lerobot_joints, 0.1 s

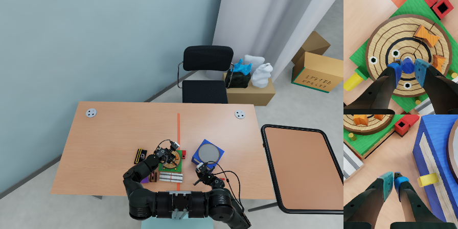R joints -18 34 -18 95 18 18 -13, 235 -121 88, 59 49 -64, 63 -78 -1, 0. L joints -40 -23 65 71 -44 -1 55, 327 46 74, 26 -24 -94, -71 -70 -2, 14. Camera -84 30 1320, 51 1 -86, 1 -100 0
{"right_j1.pos": -17.6, "right_j2.pos": 33.6, "right_j3.pos": -18.0, "right_j4.pos": 95.0, "right_j5.pos": 17.7, "right_j6.pos": 18.2, "right_j7.pos": -13.3, "right_grip.pos": 0, "left_j1.pos": -39.6, "left_j2.pos": -22.9, "left_j3.pos": 64.7, "left_j4.pos": 71.0, "left_j5.pos": -43.7, "left_j6.pos": -1.3, "left_j7.pos": 55.3, "left_grip.pos": 15}

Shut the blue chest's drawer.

{"right_j1.pos": -17.6, "right_j2.pos": 33.6, "right_j3.pos": -18.0, "right_j4.pos": 95.0, "right_j5.pos": 17.7, "right_j6.pos": 18.2, "right_j7.pos": -13.3, "right_grip.pos": 0, "left_j1.pos": -39.1, "left_j2.pos": -22.5, "left_j3.pos": 65.2, "left_j4.pos": 70.1, "left_j5.pos": -43.2, "left_j6.pos": -1.4, "left_j7.pos": 53.9, "left_grip.pos": 0}
